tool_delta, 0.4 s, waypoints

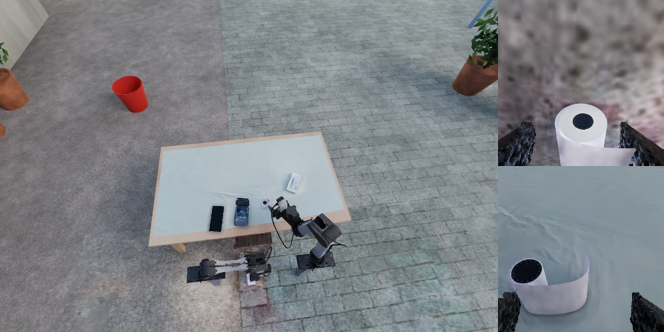R 155 1325 559, -55 35 76, 81 1 58, 75. L 23 1890 227, -17 99 -3, 16 0 -99, 58. Camera 1910, 0 85 53, 100 0 0

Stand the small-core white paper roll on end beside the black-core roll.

R548564446479491513501 L489503504500495501500
